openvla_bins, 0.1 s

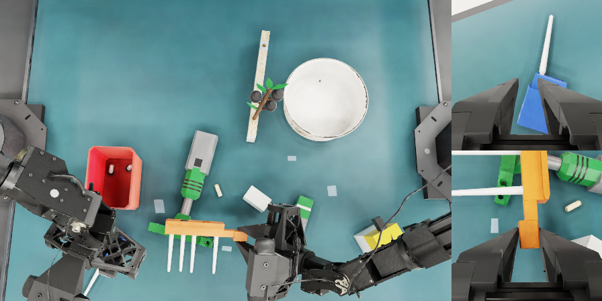R 30 155 707, -70 -13 70, 14 -99 -4, 18. L -213 196 688, -14 57 81, -94 -33 7, 17. Camera 791, 0 -20 -98

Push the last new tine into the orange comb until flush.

128 128 128 128 128 128 17 126 132 131 128 130 133 73
